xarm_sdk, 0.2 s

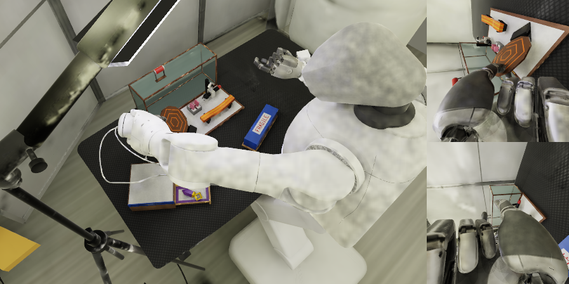R 496 -143 233, 99 7 -11, -1 -78 -62, 34, tips -42 -76 200, -38 -116 199, -18 -77 99, 1 -78 93, 19 -85 82. L 575 287 116, -9 -81 -57, 50 46 -73, 2, tips -39 92 189, -40 101 190, -21 74 101, -1 77 95, 18 83 84. Camera -48 557 1043, 40 -33 -86, -64 -76 0
right.set_servo_cartesian([495.6, -142.8, 233.3, -100.0, -50.8, -78.2])
right.set_gripper_position(305)
right.move_thumb(-41.8, -75.9, 199.6)
right.move_index(-38.3, -115.7, 199.1)
right.move_middle(-18.4, -76.9, 99.4)
right.move_ring(1.3, -78.3, 93.1)
right.move_little(19.0, -84.8, 81.8)
left.set_servo_cartesian([575.0, 287.4, 116.2, -128.1, 21.6, 157.4])
left.set_gripper_position(22)
left.move_thumb(-39.4, 91.5, 189.2)
left.move_index(-39.8, 100.7, 189.9)
left.move_middle(-20.9, 74.0, 101.2)
left.move_ring(-0.9, 76.6, 94.7)
left.move_little(17.5, 83.0, 83.5)

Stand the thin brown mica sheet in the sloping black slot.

right.set_servo_cartesian([495.5, -142.7, 233.3, -99.9, -50.8, -78.1])
right.set_gripper_position(319)
right.move_thumb(-41.7, -76.3, 199.5)
right.move_index(-38.1, -115.1, 199.0)
left.set_servo_cartesian([575.0, 287.4, 112.3, -128.1, 21.6, 157.8])
left.set_gripper_position(0)
left.move_ring(-1.0, 76.7, 94.6)
